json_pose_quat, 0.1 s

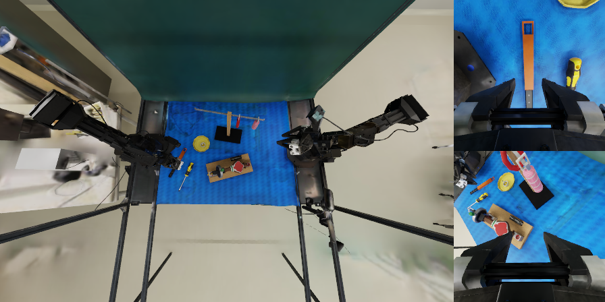R 7 -233 269, 23 68 -69, 69 -62 -37, 49. L -64 310 61, 13 -6 -99, -43 -90 0, 37. Camera -158 7 802, 20 0 -98, 1 -100 0
{"right": {"position": [0.007, -0.233, 0.269], "rotation": [0.305, -0.866, -0.312, -0.245], "gripper": 0.049}, "left": {"position": [-0.064, 0.310, 0.061], "rotation": [0.015, 0.973, -0.220, 0.072], "gripper": 0.037}}

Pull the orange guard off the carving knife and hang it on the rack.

{"right": {"gripper": 0.050}, "left": {"position": [-0.063, 0.309, 0.053], "rotation": [0.016, 0.973, -0.219, 0.072], "gripper": 0.039}}
